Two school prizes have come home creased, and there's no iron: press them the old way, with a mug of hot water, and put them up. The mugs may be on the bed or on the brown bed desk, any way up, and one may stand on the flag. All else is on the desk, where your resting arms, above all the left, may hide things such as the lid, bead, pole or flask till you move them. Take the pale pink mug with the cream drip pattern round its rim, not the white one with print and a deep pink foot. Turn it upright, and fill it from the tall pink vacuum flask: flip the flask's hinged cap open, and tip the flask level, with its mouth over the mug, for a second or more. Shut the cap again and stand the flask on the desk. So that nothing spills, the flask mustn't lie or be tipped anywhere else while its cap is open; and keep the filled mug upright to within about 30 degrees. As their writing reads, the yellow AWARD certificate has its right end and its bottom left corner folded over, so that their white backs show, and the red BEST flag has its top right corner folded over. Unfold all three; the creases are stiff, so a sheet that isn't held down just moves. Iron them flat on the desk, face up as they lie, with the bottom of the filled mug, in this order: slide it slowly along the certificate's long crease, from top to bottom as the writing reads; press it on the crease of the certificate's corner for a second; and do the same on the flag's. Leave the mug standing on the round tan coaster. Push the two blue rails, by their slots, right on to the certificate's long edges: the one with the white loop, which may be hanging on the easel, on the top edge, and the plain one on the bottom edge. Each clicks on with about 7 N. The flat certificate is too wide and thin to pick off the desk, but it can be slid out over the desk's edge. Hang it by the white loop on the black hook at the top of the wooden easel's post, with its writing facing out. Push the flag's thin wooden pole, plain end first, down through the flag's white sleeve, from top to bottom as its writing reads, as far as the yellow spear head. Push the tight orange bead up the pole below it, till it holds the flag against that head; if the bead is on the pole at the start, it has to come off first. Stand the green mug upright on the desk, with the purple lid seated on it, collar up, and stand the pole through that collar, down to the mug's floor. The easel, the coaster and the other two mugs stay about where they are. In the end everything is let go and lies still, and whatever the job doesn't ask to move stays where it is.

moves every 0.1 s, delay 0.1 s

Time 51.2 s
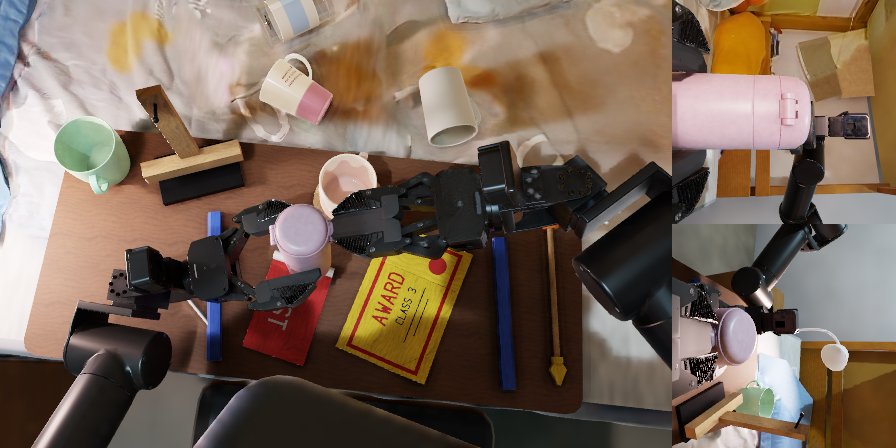C574 R498656292405531493493500600000e607634226 L495676293595478521521499402064e419650209

hold
R496492500
R492483499
R488477498
R487477498
R485480498
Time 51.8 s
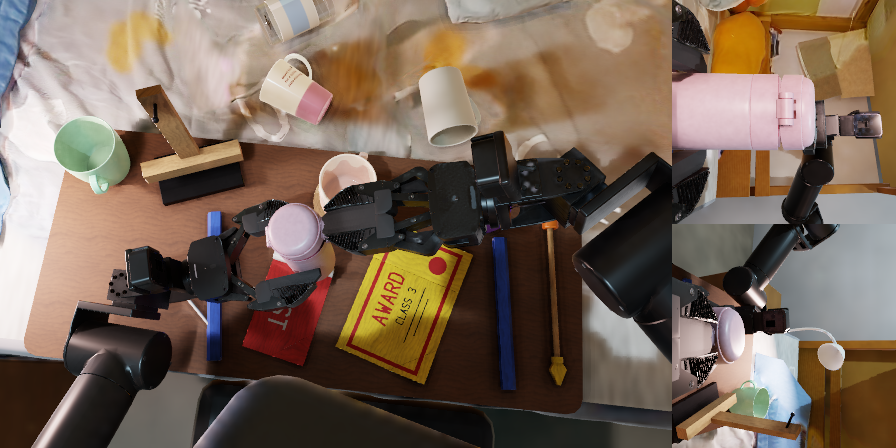C574 R495651292405531493493501600000e606633228 L495676293595478521521499402064e419650209

R483481498
R481484497
R480487496
R479490496
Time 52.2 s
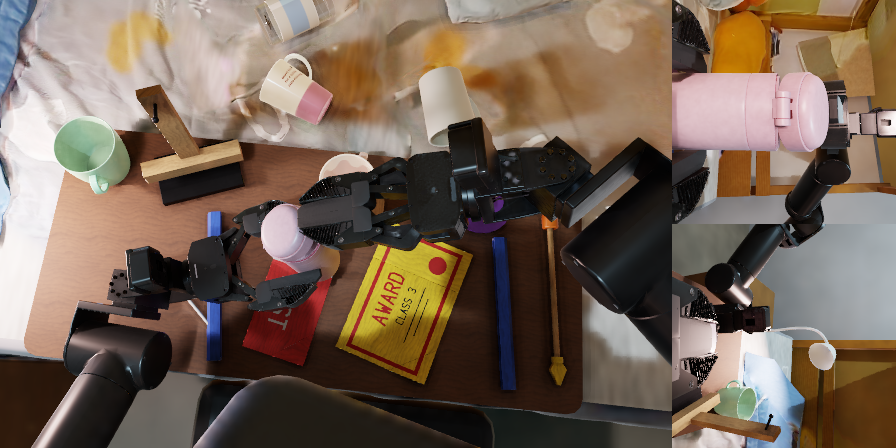C574 R489644292405531493493500600000e603634232 L495676293595479520521499402064e419650209

R478493496
R478498496
R478501497
R478503496
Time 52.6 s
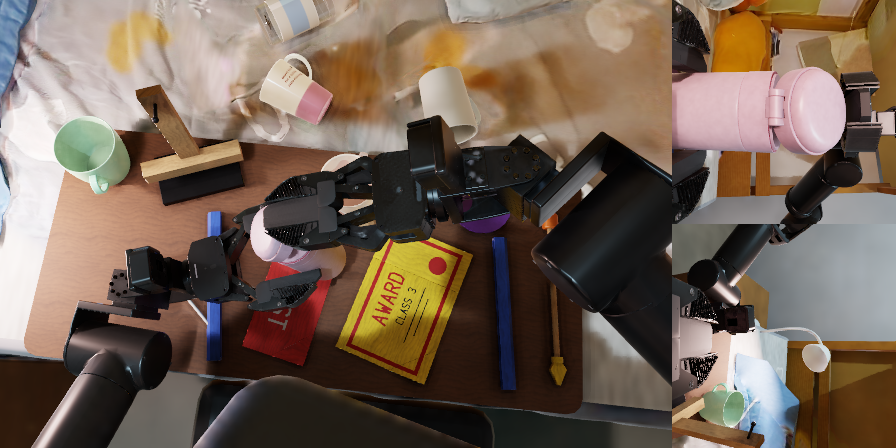C574 R480642291405530493493500600000e598636235 L495676293595479521521499402064e419650209

R479504497
R501496499
R522487502
R531483505
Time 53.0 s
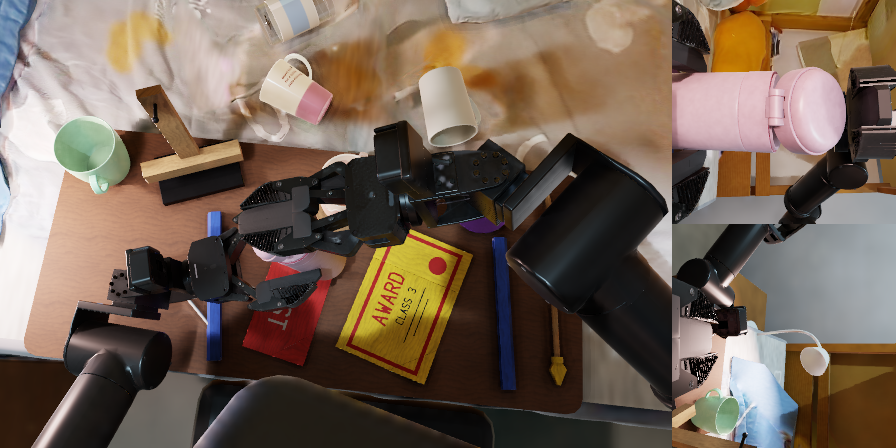C574 R476641290405530492492501600000e596637237 L495676293595479521521499402064e419650209

R533488501501502497500
R536494498501502495500
R534495496501502496500e520491485
R534497495501502495500e519492483
